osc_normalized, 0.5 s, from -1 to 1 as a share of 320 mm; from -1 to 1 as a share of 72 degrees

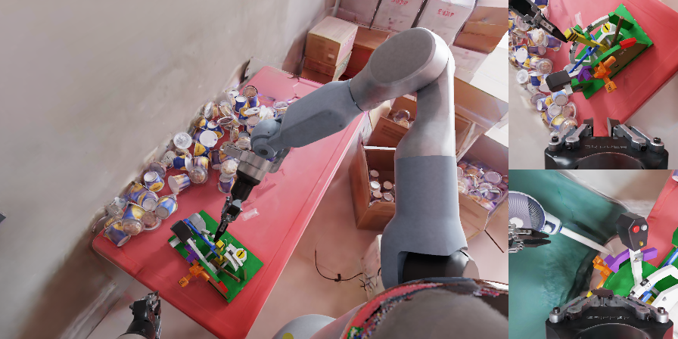R 406 -136 198, 0 82 -57, 50 -49 -71, 0. L 411 53 238, 46 -45 -77, -54 54 -64, 21. Camera 149 61 906, 34 -50 -80, -82 -57 0

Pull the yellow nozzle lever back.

[-0.020, 0.003, -0.001, -0.001, -0.004, 0.002, 1.00, 0.000, 0.000, 0.000, 0.000, 0.000, 0.000, 0.59]
